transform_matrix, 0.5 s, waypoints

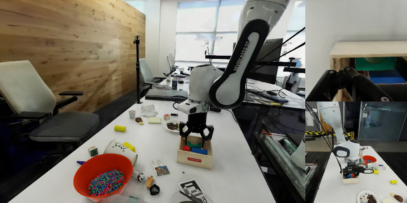R 426 -9 35, -1 0 -100, -100 -2 1, 68. Camera 441 585 430, 28 -90 -33, -95 -30 1
matrix: 0.023 -1.000 -0.006 0.426 -1.000 -0.023 0.004 -0.009 -0.004 0.006 -1.000 0.035; gripper: 0.068

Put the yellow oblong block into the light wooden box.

matrix: 0.011 -1.000 -0.007 0.422 -1.000 -0.011 -0.001 -0.009 0.001 0.007 -1.000 0.049; gripper: 0.069
